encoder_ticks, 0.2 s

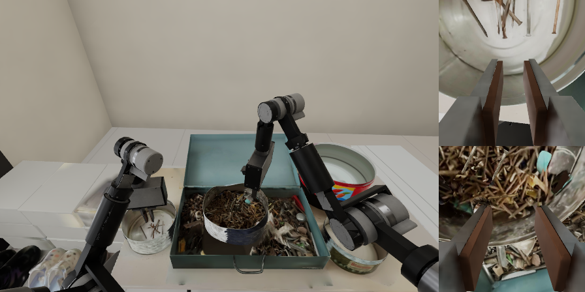R joints 164 -104 -110 -56 19 129 -33, 606 -119 200, 0 0 -100, 90 -44 0, 27. L joints -120 -112 120 -101 3 137 -43, 553 236 128, 0 0 -100, 14 -99 0, 13. Torso joints 372. Base. Camera 130 -2 732, 81 1 -59, 0 -100 0
3912,860,802,1407,2267,3511,1675,27,687,771,3418,904,2079,3605,1556,13,372,0,0,2048

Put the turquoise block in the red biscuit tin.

3912,860,802,1407,2267,3512,1675,27,687,771,3418,905,2079,3605,1556,12,372,10,1,2048
